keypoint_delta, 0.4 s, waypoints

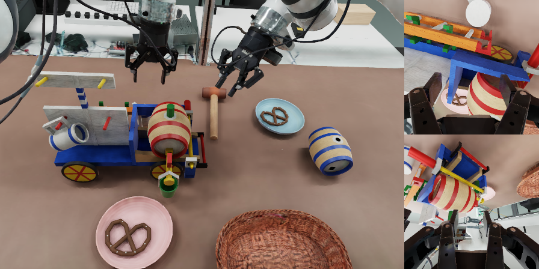R 114 467 588, -48 72 -50, 73 2 -68, 40. L -103 498 632, -12 96 -24, 95 18 27, 74. Camera 745, 8 75 66, 99 -10 0

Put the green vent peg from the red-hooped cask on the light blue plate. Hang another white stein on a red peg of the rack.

R461489475484489513467490509 L478545551533484468529502474
